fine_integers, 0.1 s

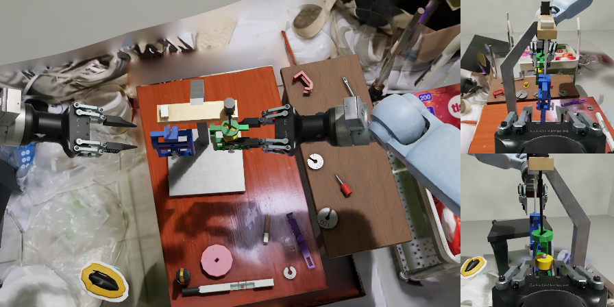R 479 -49 268, 14 96 -26, 99 -14 1, 28. L 486 134 308, -5 -87 -50, -100 6 0, 38. Camera 108 6 1352, 30 -4 -95, -13 -99 0
47887,-4948,26816,-15134,-13217,-11757,2797,48555,13372,30789,15287,-16147,8839,3783

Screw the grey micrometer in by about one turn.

47152,-4608,26902,-16311,-12147,-12653,0,48542,13366,30784,15296,-16151,8838,3782
